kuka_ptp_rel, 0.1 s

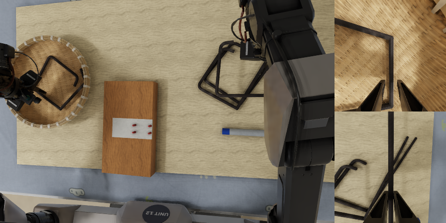R joints 7 128 -117 66 -12 11, 415 -317 106, -10 -18 -98, -5 -98 18, 8. L joints 3 119 -83 41 4 128, 356 359 56, -13 10 -99, -82 55 16, 20. Camera 297 -206 736, 0 22 -98, -2 -97 -22

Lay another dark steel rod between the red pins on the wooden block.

R: PTP_REL {A1 0.14, A2 -0.04, A3 0.08, A4 0.04, A5 0.00, A6 0.10}
R: GRIP(0.0)
L: PTP_REL {A1 -0.04, A2 -0.44, A3 0.32, A4 -0.51, A5 0.02, A6 0.08}
L: GRIP(20.5)
